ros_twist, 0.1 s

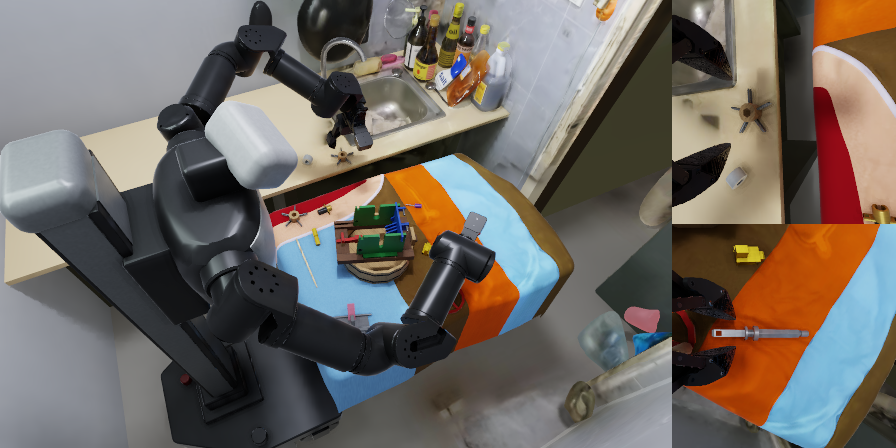R 605 -151 52, 42 19 -89, 53 -84 7, 34. L 486 417 97, 1 26 -97, -100 6 0, 81. Camera 32 -555 1146, 23 53 -82, 92 -40 0

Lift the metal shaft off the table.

right_twist: {linear: {x: 0.022, y: 0.011, z: -0.062}, angular: {x: 0.00, y: 0.00, z: 0.00}}
right_gripper: {position: 0.033}
left_twist: {linear: {x: 0.000, y: 0.000, z: 0.000}, angular: {x: 0.00, y: 0.00, z: 0.00}}
left_gripper: {position: 0.081}
